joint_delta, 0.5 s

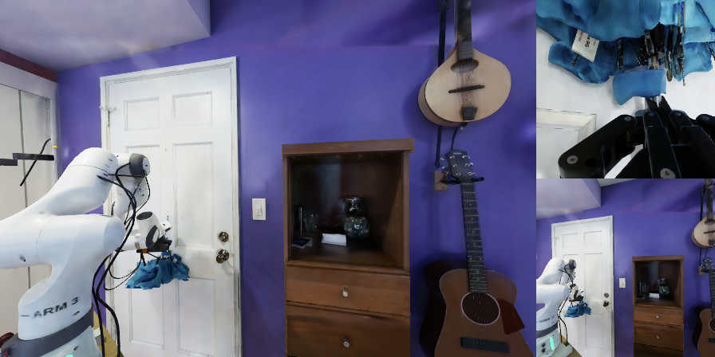R joints 53 40 -5 -125 4 203 4, 467 500 -165, 45 44 -78, -68 74 2, 7. Camera -59 -650 289, 83 55 -1, 55 -83 -1

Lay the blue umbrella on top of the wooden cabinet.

R497411498415498495493493
